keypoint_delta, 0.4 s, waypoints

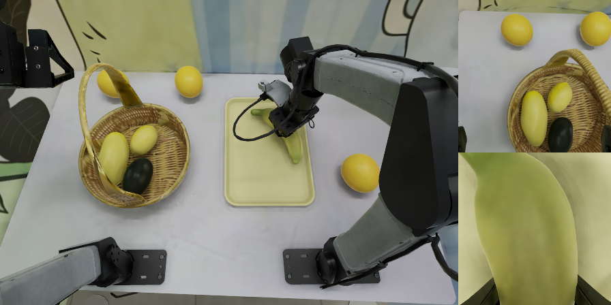R 142 552 297, -5 100 6, 79 0 61, 44. L -289 269 239, 1 87 49, 100 -2 0, 98. Camera 577, -1 92 38, 100 1 0

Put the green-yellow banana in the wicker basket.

R483444496497499506491501498 L500500500505500500496500500
